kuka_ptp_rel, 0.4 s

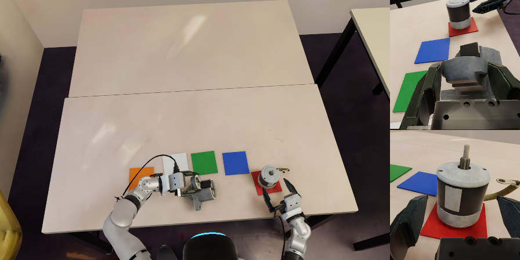R joints 4 -20 -26 8 19 -9 45, 300 -258 63, 95 32 -4, 32 -95 4, 81. L joints -75 51 -109 26 -83 -42 -47, 313 21 103, 14 -95 -27, -98 -9 -20, 50. Camera -18 41 1085, 48 -2 -88, -5 -100 0

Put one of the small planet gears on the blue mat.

R: PTP_REL {A1 0.44, A2 -7.19, A3 3.84, A4 -7.14, A5 1.80, A6 10.02, A7 6.66}
R: GRIP(77.7)
L: GRIP(30.4)
